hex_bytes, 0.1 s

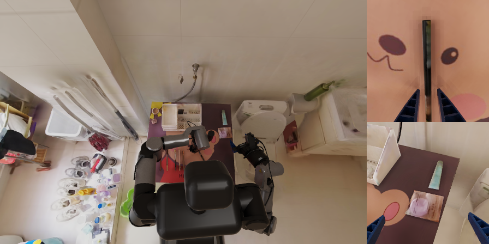R 329 1107 330, -30 57 76, 93 2 36, 101. L 97 1252 293, 0 100 0, 88 0 47, 21. Camera 1273, 0 93 37, 100 1 0

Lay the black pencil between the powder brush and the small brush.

8008008008008008000007FF80080A800800800CBD
